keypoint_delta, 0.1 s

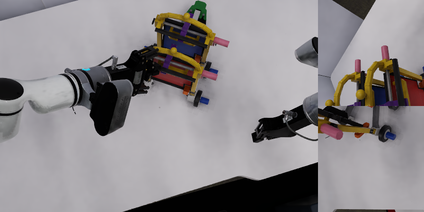R 200 793 147, -54 82 -18, 84 55 0, 0. L -11 759 282, 67 62 41, -24 70 -67, 8. Camera 978, 0 97 26, 100 0 0

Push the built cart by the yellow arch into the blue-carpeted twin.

L502500508504494504500506493
